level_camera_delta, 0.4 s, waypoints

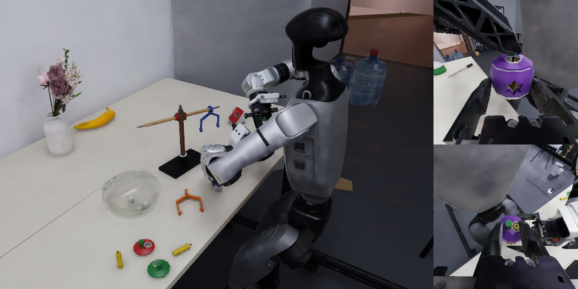R 153 565 977, 22 60 -77, -93 -12 -36, 27. L 144 613 971, 92 10 37, 37 4 -93, 60. Camera 718, 0 52 85, 100 0 0

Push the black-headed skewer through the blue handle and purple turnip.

R499475516500500500501 L500500500500500500485
